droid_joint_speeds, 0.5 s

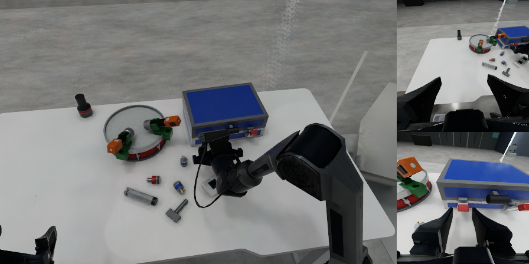R joints 42 118 -46 48 -48 -21, 405 -92 56, 89 9 -44, 10 -99 1, 39. L joints 0 0 -27 0 66 0, 98 303 223, 82 3 -57, 4 -100 0, 99. Camera -107 13 723, 65 -8 -76, -10 -99 2

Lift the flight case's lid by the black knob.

[-0.12, -0.21, 0.24, -0.19, -0.07, 0.08, 0.41, 0.00, 0.00, 0.00, 0.00, 0.00, 0.00, 0.00]
